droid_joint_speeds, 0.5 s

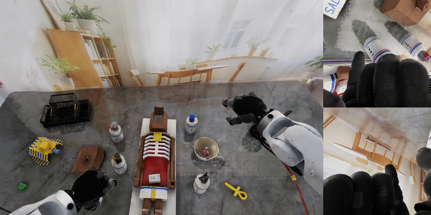R joints -77 -36 61 -91 -60 -5 -6, 547 -270 168, 32 40 -86, -93 -5 -37, 40, tips -22 -125 218, -7 -168 203, -6 -114 116, 1 -118 100, 4 -112 83. L joints 68 -14 -11 -125 77 23 -8, 299 185 73, 0 0 -100, 91 -41 0, 47, tips -27 137 200, -17 192 193, -14 134 98, -5 130 90, 3 129 80. Camera 98 -12 714, 66 -1 -75, -1 -100 0

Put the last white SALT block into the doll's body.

[0.00, 0.00, 0.00, 0.00, 0.00, 0.00, 0.00, 0.55, 0.000, 0.000, 0.000, 0.000, 0.000, 0.000, 0.000, 0.000, 0.000, 0.000, 0.000, 0.000, 0.000, 0.000, 0.000, 0.09, -0.05, 0.03, 0.04, 0.00, 0.26, -0.06, 0.50, 0.000, 0.000, 0.000, 0.000, 0.000, 0.000, 0.000, 0.000, 0.000, 0.000, 0.000, 0.000, 0.000, 0.000, 0.000]
